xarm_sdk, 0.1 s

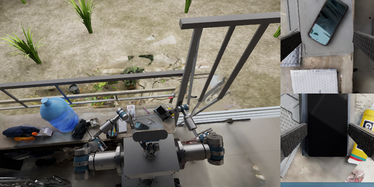R 531 -255 33, 30 19 -93, 54 -84 0, 76. L 415 75 108, 0 -35 -94, -100 0 0, 91. Camera -151 49 1602, 53 -3 -85, -8 -100 -2
right.set_servo_cartesian([530.6, -255.4, 33.5, 179.8, -21.0, 32.6])
right.set_gripper_position(694)
left.set_servo_cartesian([415.4, 74.8, 108.1, 179.8, -20.2, -89.7])
left.set_gripper_position(833)

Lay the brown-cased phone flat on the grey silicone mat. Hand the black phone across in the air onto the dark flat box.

right.set_servo_cartesian([528.8, -255.3, 29.5, 179.8, -20.9, 33.0])
right.set_gripper_position(376)
left.set_gripper_position(850)
